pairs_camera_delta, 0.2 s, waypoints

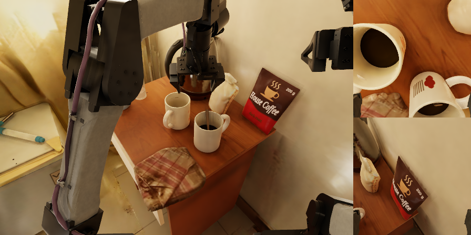R 306 -125 413, -1 -17 99, 100 -3 1, 89. L 55 -83 595, 4 60 80, 100 -4 -1, 89. Camera 510, -3 -72 -69

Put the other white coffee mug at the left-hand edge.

R: position x=+1 y=-7 z=-7 rotation rx=+1.9 ry=+0.6 rz=-0.2 grip=+1 | L: position x=-8 y=-7 z=-8 rotation rx=-0.4 ry=+1.7 rz=+2.2 grip=+1
